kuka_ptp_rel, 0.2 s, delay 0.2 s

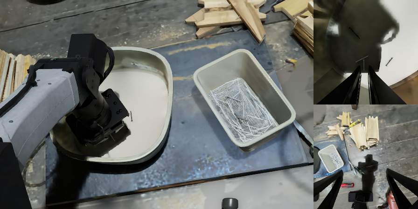R joints -13 75 95 -82 -7 -12, 272 -268 316, 48 2 -88, 2 -100 -1, 98. L joints 0 89 51 -50 -3 -39, 258 237 44, 5 5 -100, 63 -78 -1, 18. Camera 0 0 719, 42 19 -89, 7 -98 -17

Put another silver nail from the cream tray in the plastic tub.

L: PTP_REL {A1 0.19, A2 0.16, A3 -0.31, A4 0.32, A5 0.12, A6 0.69}
L: GRIP(17.7)
